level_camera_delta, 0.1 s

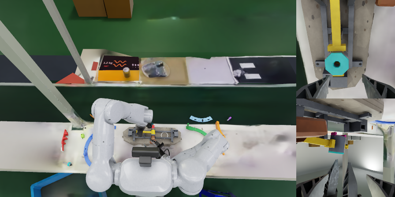R -34 1179 383, -68 14 72, -73 -1 -69, 45. L -99 1170 463, -20 98 2, -2 1 -100, 40. Camera 1317, -2 85 53, 100 2 0

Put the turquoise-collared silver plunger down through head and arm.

R500500500500500500501 L488501495501500501506
